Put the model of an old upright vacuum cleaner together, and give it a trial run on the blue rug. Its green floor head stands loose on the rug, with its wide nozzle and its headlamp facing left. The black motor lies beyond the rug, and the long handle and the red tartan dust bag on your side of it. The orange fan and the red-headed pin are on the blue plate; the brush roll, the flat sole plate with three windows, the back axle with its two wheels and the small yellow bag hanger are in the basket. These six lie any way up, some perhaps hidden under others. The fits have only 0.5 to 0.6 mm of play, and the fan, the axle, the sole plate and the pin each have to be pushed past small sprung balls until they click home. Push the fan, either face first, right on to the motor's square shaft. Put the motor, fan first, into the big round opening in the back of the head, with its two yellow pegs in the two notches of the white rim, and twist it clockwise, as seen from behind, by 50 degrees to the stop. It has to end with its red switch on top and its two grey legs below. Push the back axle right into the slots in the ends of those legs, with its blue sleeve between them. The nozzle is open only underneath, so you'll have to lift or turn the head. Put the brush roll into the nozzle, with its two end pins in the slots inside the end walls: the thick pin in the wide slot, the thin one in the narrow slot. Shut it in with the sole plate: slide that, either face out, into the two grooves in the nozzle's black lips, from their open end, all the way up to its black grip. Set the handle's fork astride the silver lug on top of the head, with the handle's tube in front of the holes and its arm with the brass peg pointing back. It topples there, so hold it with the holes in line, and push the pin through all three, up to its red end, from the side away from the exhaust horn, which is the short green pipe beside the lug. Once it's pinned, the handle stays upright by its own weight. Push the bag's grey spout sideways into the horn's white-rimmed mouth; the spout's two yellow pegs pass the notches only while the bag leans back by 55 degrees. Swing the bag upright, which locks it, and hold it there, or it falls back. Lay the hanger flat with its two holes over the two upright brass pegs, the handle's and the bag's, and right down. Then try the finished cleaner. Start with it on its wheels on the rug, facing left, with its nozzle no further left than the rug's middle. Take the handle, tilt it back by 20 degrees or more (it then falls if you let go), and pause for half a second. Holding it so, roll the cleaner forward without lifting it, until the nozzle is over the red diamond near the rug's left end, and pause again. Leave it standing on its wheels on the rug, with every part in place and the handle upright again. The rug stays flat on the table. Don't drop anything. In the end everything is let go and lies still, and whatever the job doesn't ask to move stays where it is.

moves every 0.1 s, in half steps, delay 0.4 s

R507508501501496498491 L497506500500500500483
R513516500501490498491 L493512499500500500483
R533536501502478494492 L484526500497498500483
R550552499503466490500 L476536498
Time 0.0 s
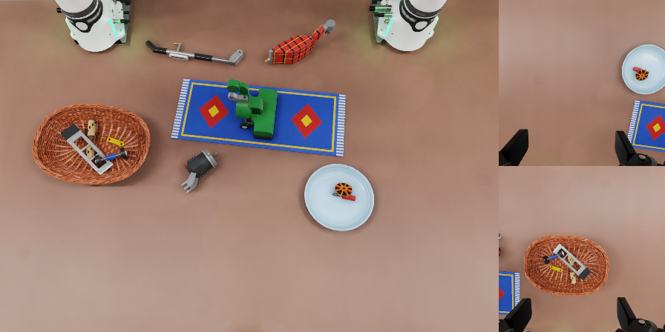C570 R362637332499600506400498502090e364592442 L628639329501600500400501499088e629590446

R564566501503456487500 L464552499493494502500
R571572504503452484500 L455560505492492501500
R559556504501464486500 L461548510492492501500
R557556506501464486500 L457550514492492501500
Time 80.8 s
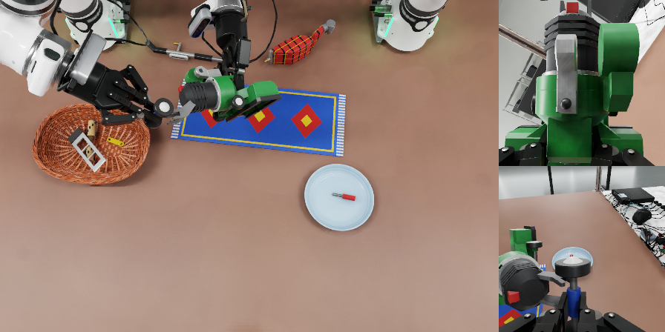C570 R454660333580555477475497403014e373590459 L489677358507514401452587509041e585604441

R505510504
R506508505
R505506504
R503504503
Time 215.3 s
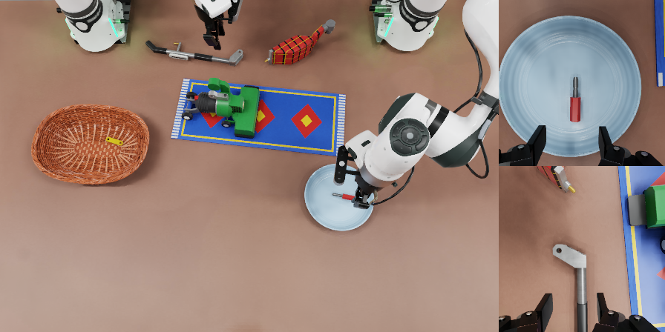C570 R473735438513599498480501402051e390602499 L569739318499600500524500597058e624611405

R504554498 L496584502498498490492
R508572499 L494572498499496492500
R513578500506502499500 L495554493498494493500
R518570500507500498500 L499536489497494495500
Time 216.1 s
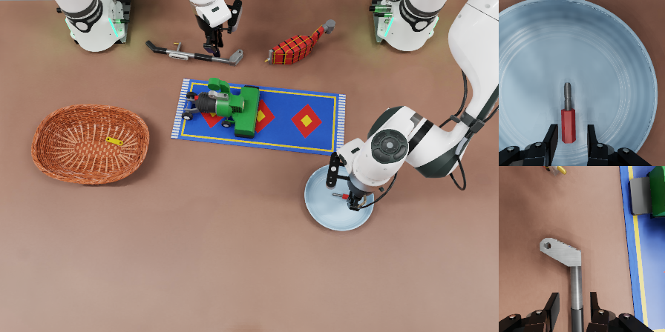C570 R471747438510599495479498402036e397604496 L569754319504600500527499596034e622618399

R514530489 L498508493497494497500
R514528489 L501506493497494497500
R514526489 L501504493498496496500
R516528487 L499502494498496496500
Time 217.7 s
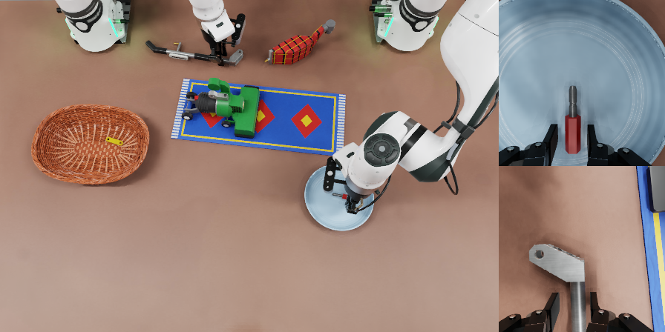C570 R473758438511599498478500402036e409611496 L569758317506600498525500597034e619620398

R499498504
R497498503
R497498503
R497498503
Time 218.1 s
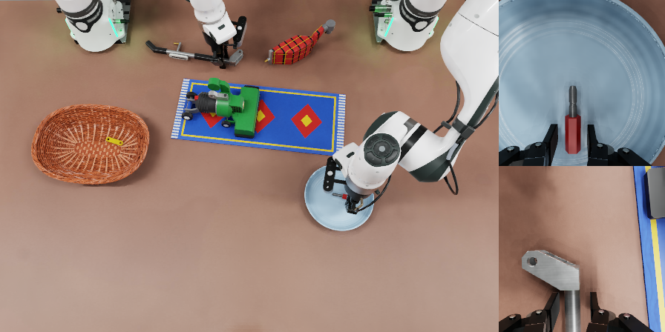C570 R474760436512599497479499402036e411613497 L569758317506600498525500597034e619620398

R497498503
R497498503
R497498503
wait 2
R499498502500500500464 L503500500500500500466
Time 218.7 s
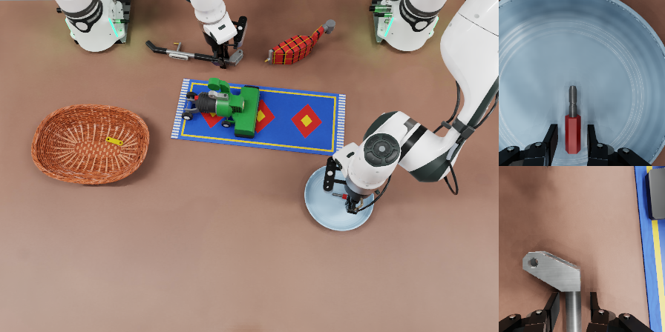C570 R474760437511599497479500402036e411613497 L569758317506600498525500597034e619620398

R499498502500500500464 L503500500500500500466
R497498500500500500467 L502500501500500500467
R494494501499500502484 L500496503500500500482
R496494499499500502484 L500496503500500500484
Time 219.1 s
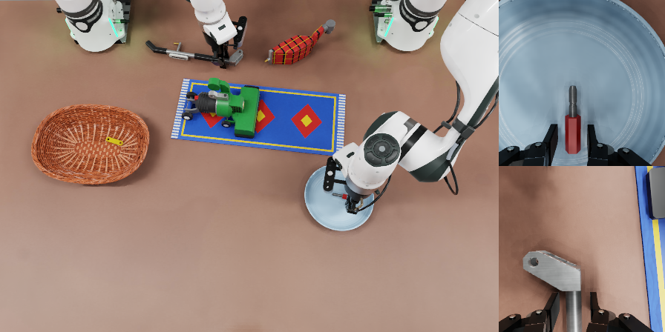C570 R474760437511599498479500402035e411613497 L569758317506600498525500597033e619620398

R496494499499500502484 L500496503500500500484
R496494499 L500496503500500500484
R496494499 L500496503
R496494499 L499496504
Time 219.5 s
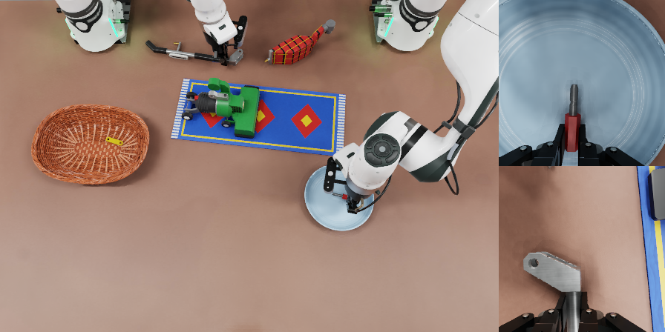C570 R475760437511599498479501402017e410613497 L570757317506600498525500597016e619620398

R496494499 L500496503
R496496499 L500496503
R496496499 L500496503
R496498499 L500496503
R498498499 L500496503
L500496503
R502474501 L500472503
R502452501 L499450504
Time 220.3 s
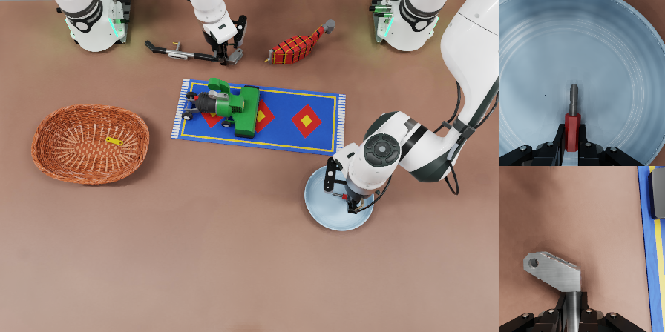C570 R474759437511599498480500402017e410613497 L570757317506600498525500597016e619620398

R502408504 L497404503
R501376514505500497490 L496368505
R498400522509500495490 L496390507
R496444527512500494490 L497426510
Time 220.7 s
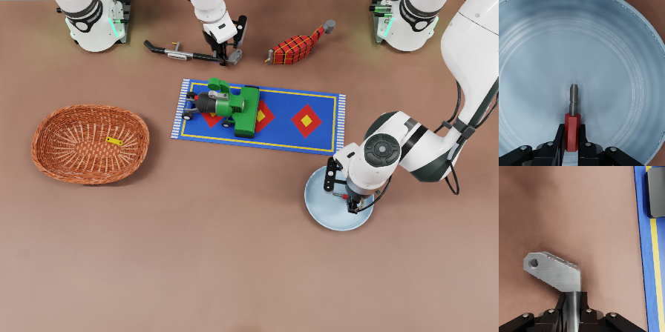C570 R474758436510599496480498402017e408612498 L570757317507600498525500597016e619619398

R491486524510500498490 L496470515503504505490
R493504512507500501490 L492500516505504507490
R500504503 L494508511505504507490
R504500501 L493506502
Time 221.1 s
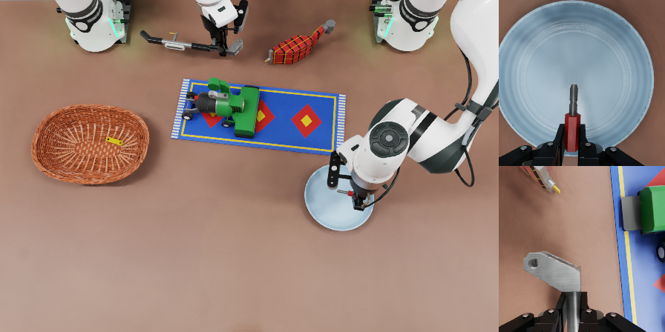C570 R475742435511599494480497402017e398605498 L570741316509600497523501597016e620613404

R507500501 L492500494
R507500501 L492498491
R507500501 L492498494
R507500501 L494500495
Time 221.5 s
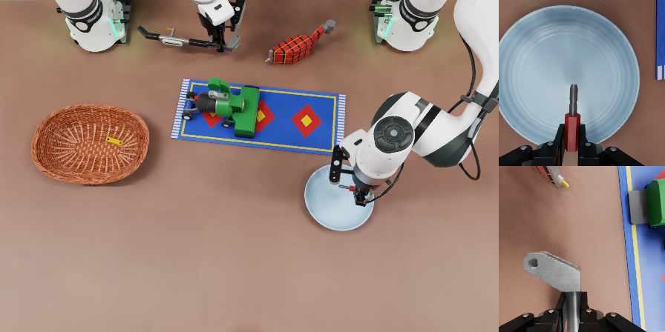C570 R473741437511599497480500402017e395603495 L571740319508600499525499597016e621611406

R506498502 L497500495
R506498502 L498502496
R503498503
hold
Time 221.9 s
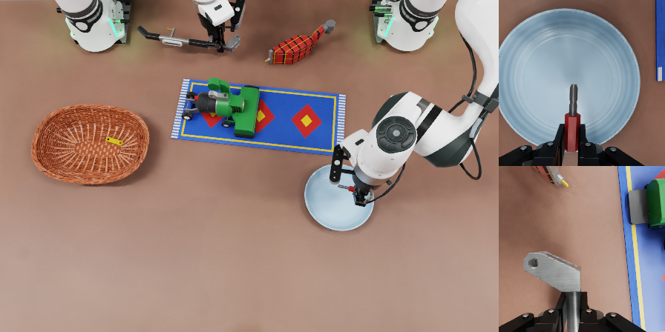C570 R473742437511599498479500402017e395602495 L570739318506600499525500597016e621611406

hold
hold
hold
hold
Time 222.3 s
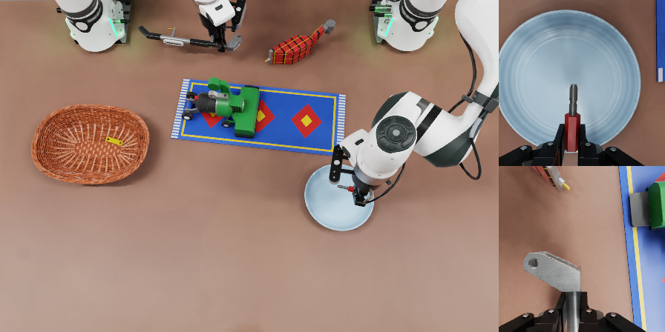C570 R474741437511599498479501402017e396602494 L570739318506600499525500597016e621611406

hold
hold
L501498496
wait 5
R496494499500496503490 L497500503
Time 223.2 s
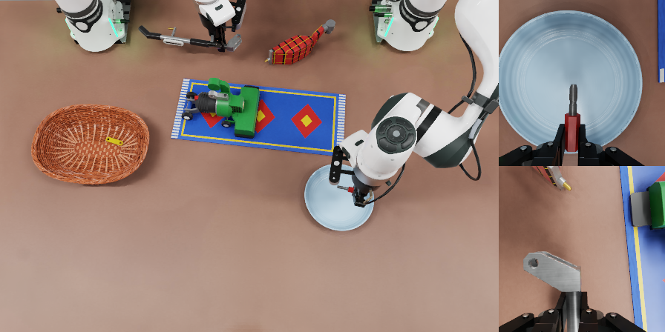C570 R474741437511599499479501402017e396602494 L569739318506600499525500597016e621611406

R491486498501492506490 L493500505500502503490
R484466497505480509490 L485500509501506506490
R480446496509472515490 L474498513501510508490
R474430500515464517490 L461498520501514511490
R473422501519458518490 L450498526501518514490
R471420504522456518490 L443496531500522518490
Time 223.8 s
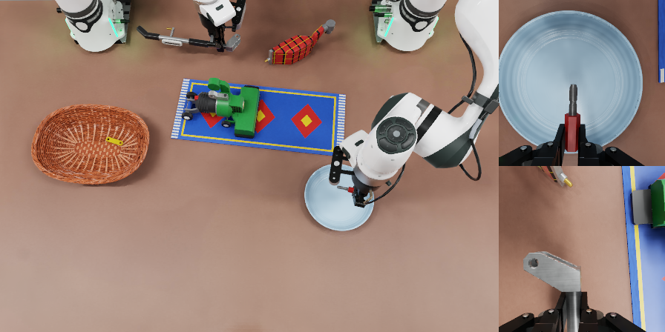C570 R473741437509600499482501402017e395602494 L569739318505600499526500597016e621611405

R471420507525454517490 L441496537502524520490
R471420507526454516490 L442498540501524521490
R471420510527454514490 L443498541501524521490
R471420510530454514490 L443498541499524520490
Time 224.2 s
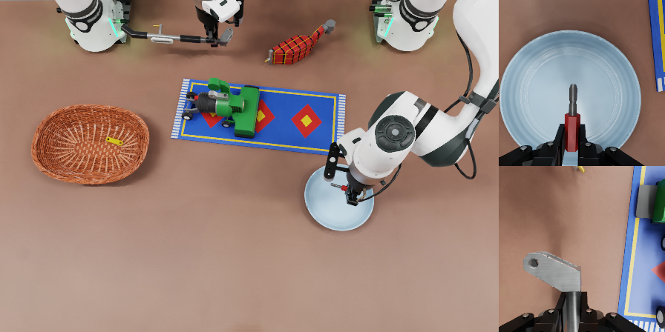C570 R468731435497600505499505400017e392600492 L563739319500600499532501595015e621611405

R473420511530454514490e481476435 L442498543499524520490
R474420510533454514490 L440498542498524522490
R477420512537454512490 L439498543498524522490
R477420512538456510490 L441498544496524520490
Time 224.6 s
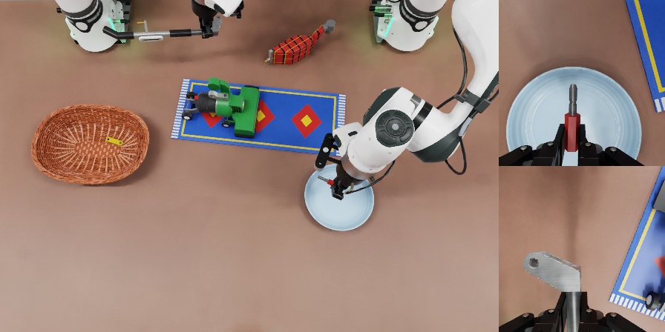C570 R462720435484598514520517404017e389597488 L554738322490599500543504590015e622611405

R477420512541456510490 L441498544496524520490
R477418509542458509490 L441498544495524522490
R477418509542458509490 L441498544495524522490
R477416507543460507490 L441500544495524522490
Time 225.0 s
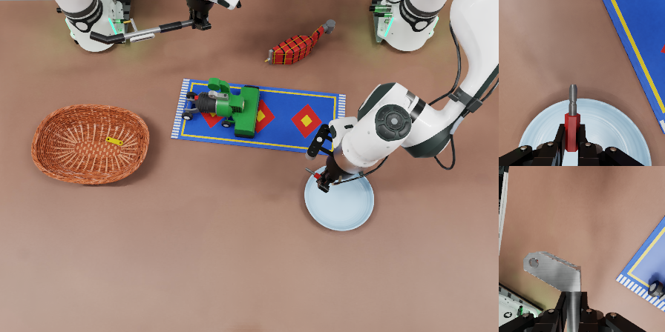C570 R456708434471593522539533414017e387595480 L544737326479598501553510584015e624612405

R477416507545460505490 L441500544495524522490
R478416505547460505490 L438498545492524522490
R478416505547462505490 L438498545492524522490
R483424502542464503490 L438498548492524522490
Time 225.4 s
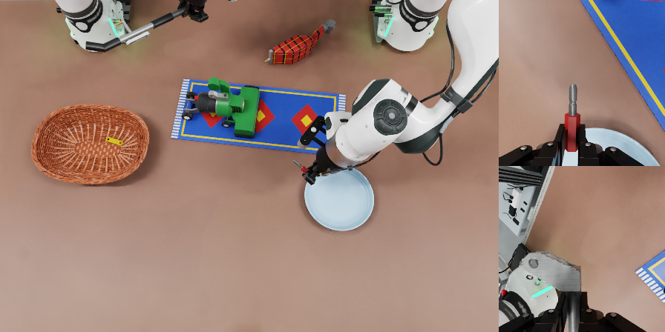C570 R450696434458585531552550431017e385593470 L535736330469595502561518577015e626613403

R492434501537464502490 L438498548492524522490
R509458492516464500490 L438498548492522522490
R524480486497466497490 L437498549492522522490
R540500483481466495490 L437496549491522524490
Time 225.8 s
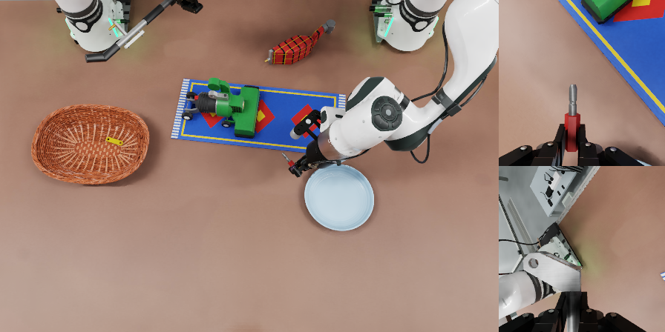C570 R444685433448576539560565453017e384592458 L525735334460591502568528568015e628616401

R546512481469466493490 L437496549489524522490
R552520478461468491490e512498523 L437496549488524524490
R555524477456470490490 L437496549488524524490
R551526475454472491490 L437496549487522523490
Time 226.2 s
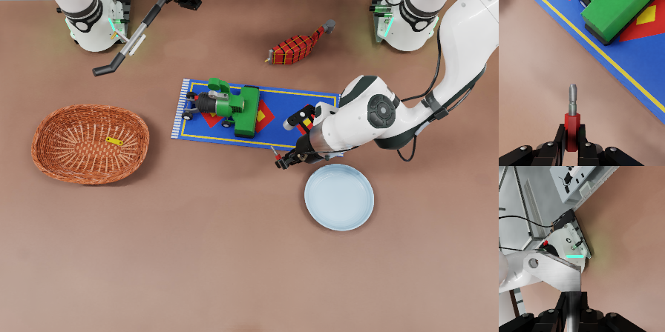C570 R443679428441573534565568466017e383593448 L516735338450587503571538559015e629619397

R548530472451474491490 L436494551487522523490
R544532471451474491490 L436492551485522524490
R542530470451474491490 L434492552485522524490
R541530469452472489490 L433492554485522524490
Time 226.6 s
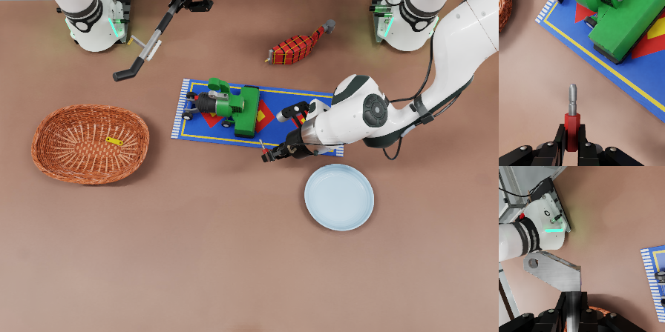C570 R450682422440580510573559465017e384593448 L507734342442581505572549550015e631625394

R541528469450472488490e501494552 L433492554484522523490
R538526469449472490490 L429490553483522525490
R537524468448472488490 L426488553483522525490
R538524469448472488490e502496535 L423488553483522525490
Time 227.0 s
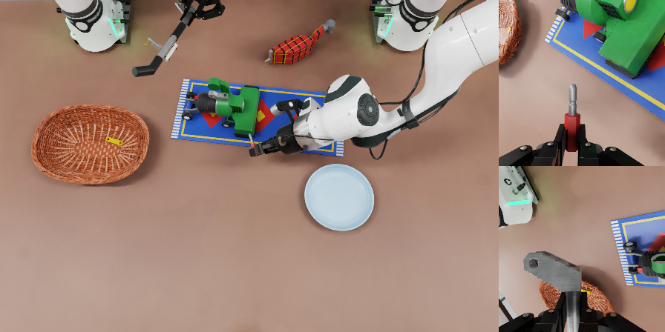C570 R457687415445582483580546462017e385593450 L498733345434575505570560539015e631631390

R540524470449472487490 L420486551481520526490
R540524470450472488490 L418486547481520526490
R541526472452470486490 L416484545481518526490
R544530474455470486490 L416484545481518526490
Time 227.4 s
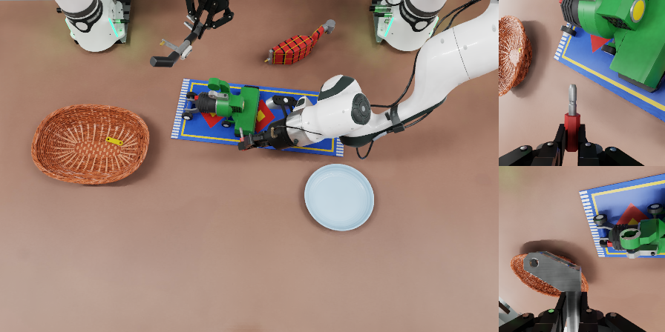C570 R463692408454577457587532464017e386593452 L490733350427568506566569528015e631639386

R546538475459470484490 L416482545480518528490
R546542475460472486490 L418482547480516528490
R544546474463472485490 L421482546481516526490
R533550465464476491490 L430484548484514523490
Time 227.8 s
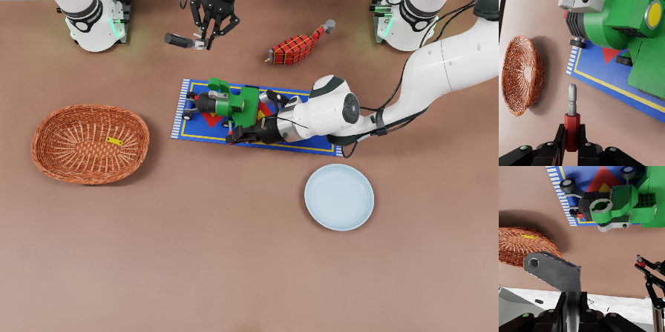C570 R469694400466564431594517469017e387594452 L481733354420560507560578516015e629647383

R520550462465482495490 L438482550485512521490
R512540476476490498490 L453482542489508517490
R507540485483494499490 L465482543491508514490
R506532489486496501490 L472482541494506511490
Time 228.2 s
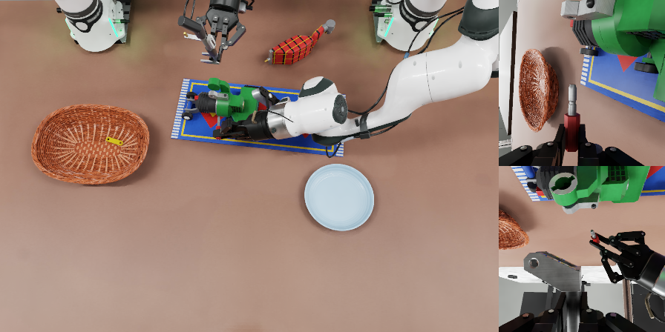C570 R475698392481548414598504481017e391596445 L471733358415552507552585505015e626656381

R505522491486496501490 L477482541495506509490
R505518494489496501490 L477480541494506508490
R509512502492496501490 L481480539494506508490
R508512509494498501490 L483482540495506506490
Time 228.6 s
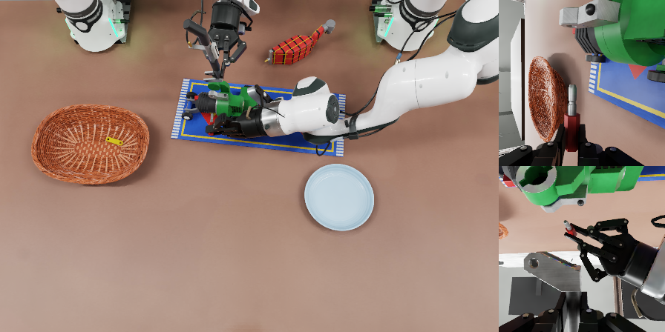C570 R476705385486536408599501485017e397602436 L467733362412547508547588500015e623662380

R509514515 L486486543496504505490
R509516518 L488488547496504505490
R510518519 L491490549496504505490
R509520518 L493492553496506505490
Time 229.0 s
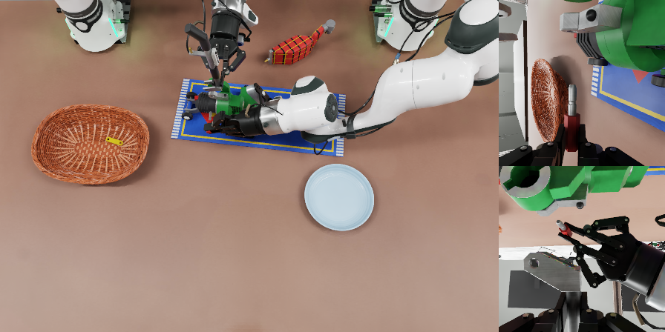C570 R475708381486531406599501486017e400605433 L465733363411546508546589499015e623664380

R509516518 L495490553497506503490
R509510518 L496486549497506503490
R509504518 L497484544499506504490
R509500518 L497484542497506503490
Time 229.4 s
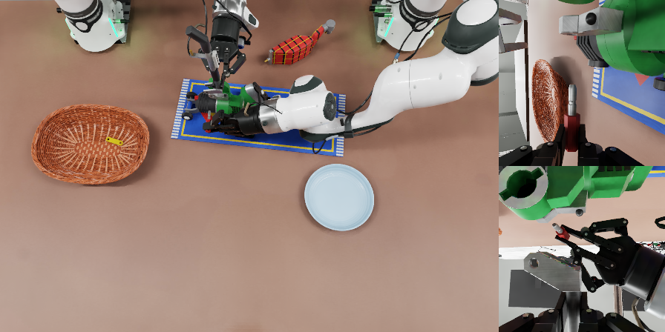C570 R475710381486530406599501485017e402606431 L465734364411545507545589498015e622664380

R509498518 L497484542497504503490
R507498516 L498484534
R504500511 L498488524
R499502504 L501494511
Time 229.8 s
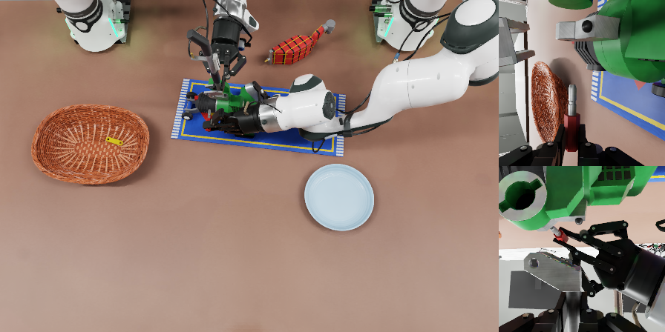C570 R475712381486530406599501485017e403608430 L464734366411545507545589498015e621664380

R496502499 L503496500
R494502498 L504498495
R496502499 L502498494
L503500497
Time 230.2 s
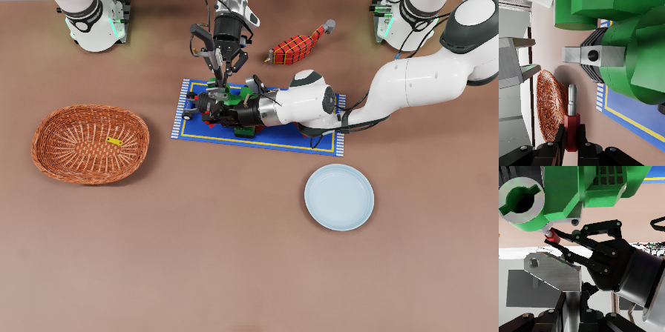C570 R477712383487529405599501487017e404608431 L464732371410543509543590496015e621664380

hold
L502504501
hold
hold
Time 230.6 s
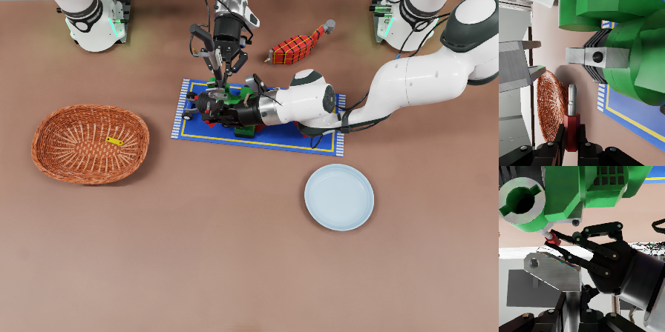C570 R477712383487529405599501487017e404608431 L464732370410543508543590497015e621663380

hold
hold
hold
hold
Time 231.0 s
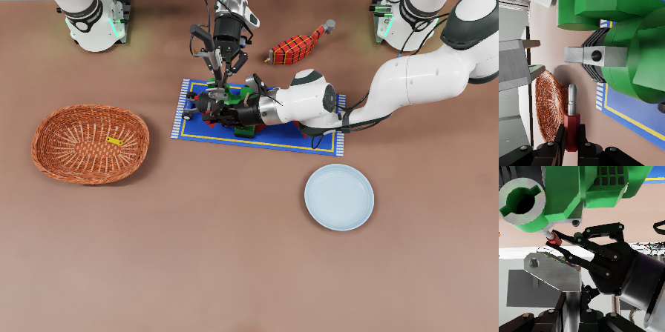C570 R477712383487529405599501487017e404608431 L464732370411544508544590496015e621662380

R497502500
R498504499
R500508500
R500512500
R501516498
R503518497
R504516495
R505514494
R508512494
R512508494
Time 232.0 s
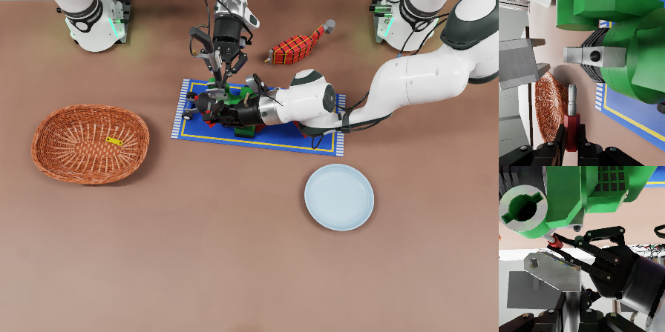C570 R476714383487530406599501486017e404608430 L464732370411544508544590496015e621662380

R514506496
R514504496
R515502497
R515500497
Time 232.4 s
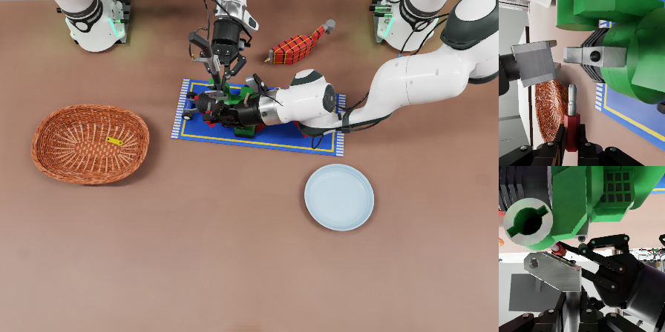C570 R475716383486531406599501485017e405610429 L464732370411544508544590496015e621662380

R517500498
R518498500
R517498501496496499490
R517498504496496499490
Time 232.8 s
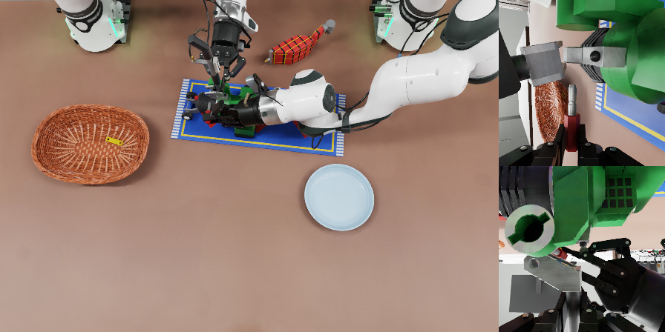C570 R475718383485532406599501485017e405610428 L464732370411544508544590496015e621662380

R519498505494496501490
R518500507493496499490
R518500507490496500490
R519502508487496500490
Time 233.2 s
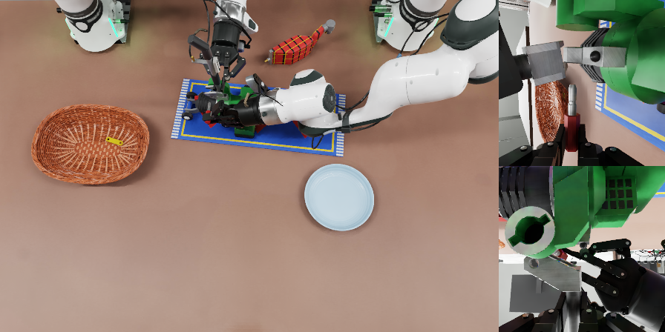C570 R475718384485531406599501485017e406611428 L464732370411544508544590496015e621662380

R519504508486496501490
R519506508483496502490
R519508508483496502490
R519508508483496502490
R519508508483496502490
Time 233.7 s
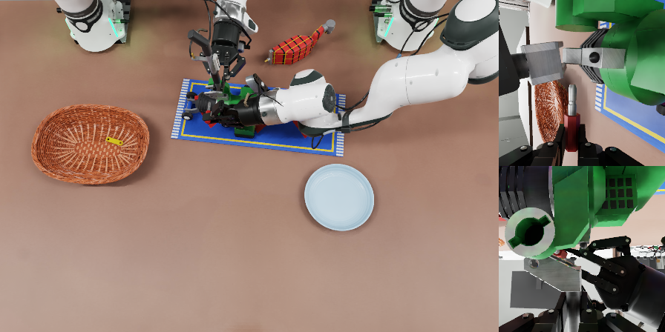C570 R475718384486528405599501485017e408612428 L464732371411544508544590496015e621662380

R519508508482498503490
R518506507482498503490
R518506507482498503490
R519506505486496501490
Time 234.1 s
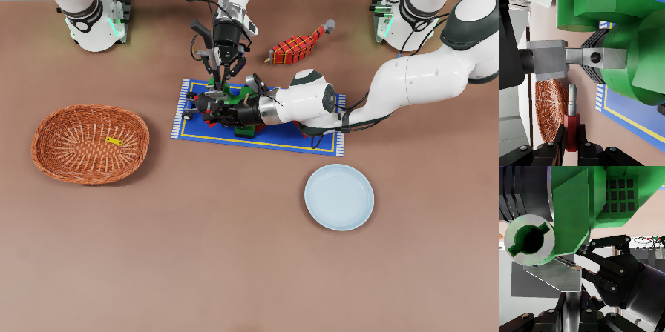C570 R475718385486520403599501486017e412615428 L464732371411544508544590496015e621662380

R517504504492496501490
R517502501494496501490
R516498500
R516498500
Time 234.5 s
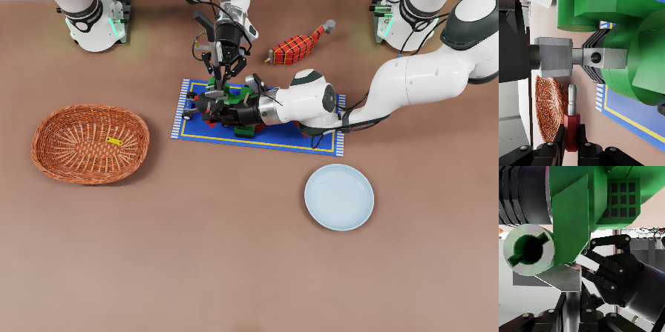C570 R475719386485513402599501485017e416619428 L464732371411544508544590496015e621662380

R514498501
R512498502
R507500501
R504500501
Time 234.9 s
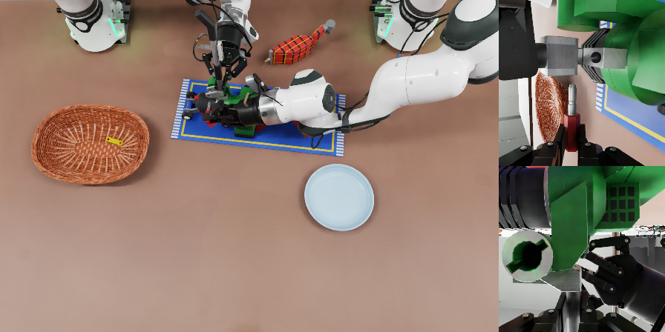C570 R476719386485511402599501485017e417621428 L464732371411544508544590496015e621662380

hold
hold
hold
hold
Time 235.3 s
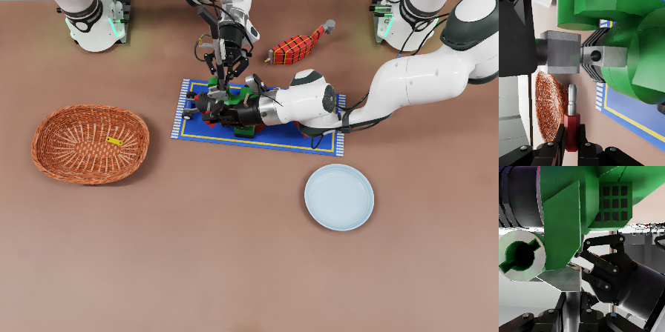C570 R477719386487510401599501487017e418621428 L464732370411544508544590497015e621662380

R500504500 L501500506499502502490
R500506500 L501498511500504503490
R500510500500500503490 L503498515
R500512500 L505498519500506503490
R500512500 L505498519
R500510500 L506498521
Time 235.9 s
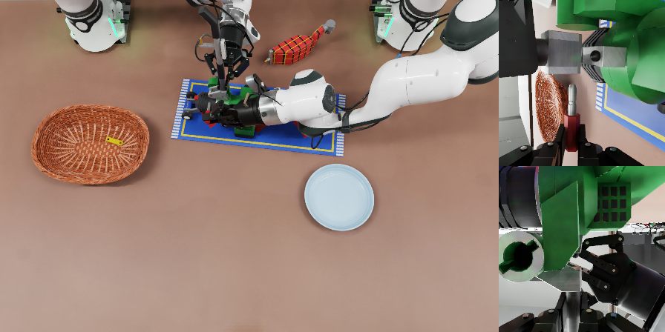C570 R477719386487509401599501487017e419621428 L464732370411544509544590496015e621662380

R500506500 L507498516
L507498516
L509498515
L507498513
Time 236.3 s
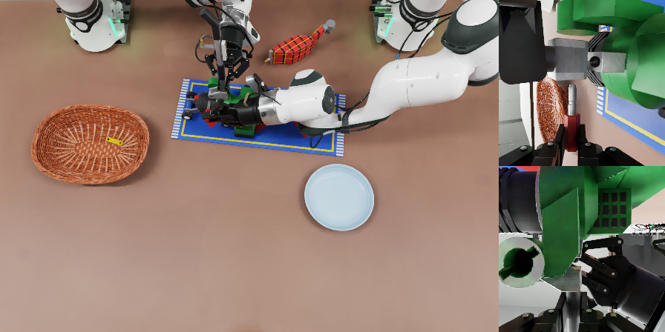C570 R477721386487509401599501487017e419622428 L464732372410543510543590496015e622664380

L507498513
L507498513
L508498512
L508498509
L506498505
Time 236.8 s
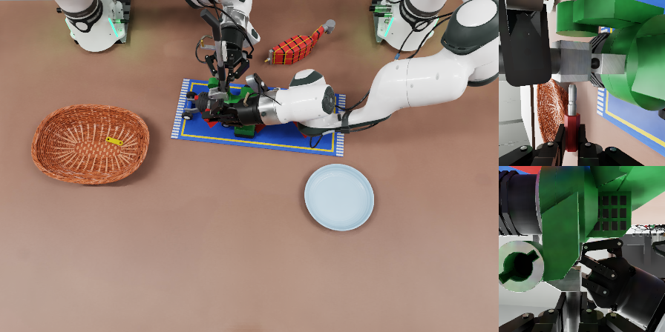C570 R477721386487509401599502487017e420623428 L464732372410543510543590495015e622664380

L503498503
hold
hold
hold
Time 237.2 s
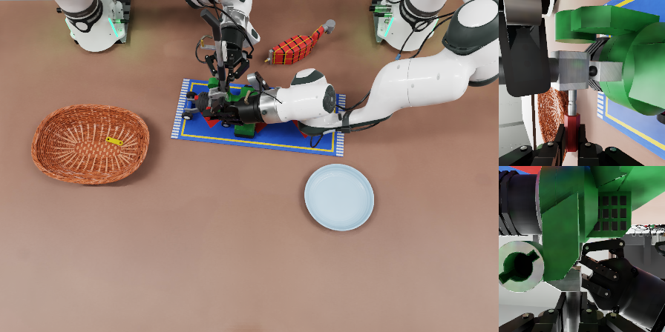C570 R477721386487509401599502487017e420623428 L464732374410543511542590494015e622664380

hold
hold
hold
hold
hold
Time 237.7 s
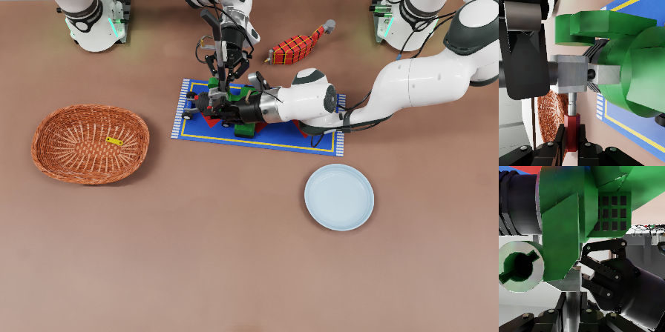C570 R477721386487509401599502487017e420623428 L465732374410543512542590495015e623664380

hold
R498500499
R498502499498502499490 L498502499
hold
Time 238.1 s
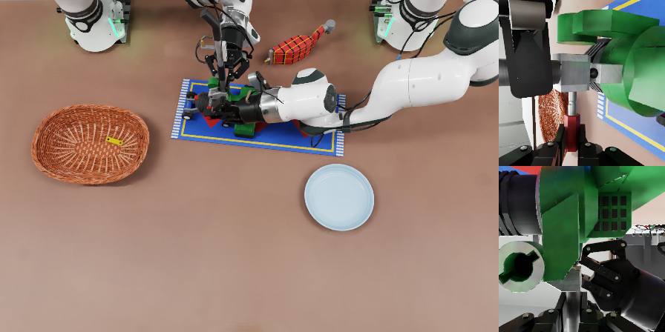C570 R477721386487509401599502487017e420623428 L465732374410542511542591495015e623664380

R498502499
hold
hold
hold
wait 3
